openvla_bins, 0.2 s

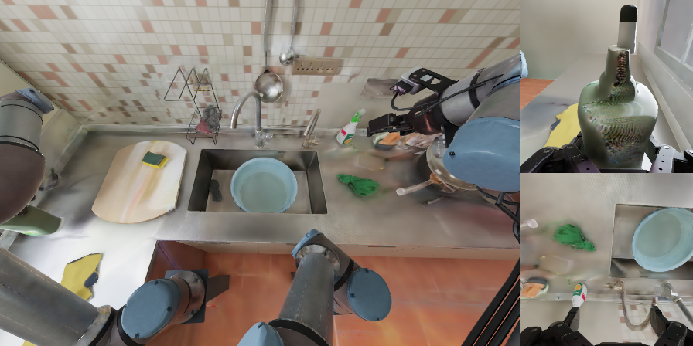R 335 -111 466, -4 3 100, -100 2 -4, 88. L -828 138 571, 7 100 -2, -100 7 -4, 73. Camera 966, 0 -49 -87

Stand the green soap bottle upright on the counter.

128 128 128 128 128 128 255 128 128 128 128 128 128 95
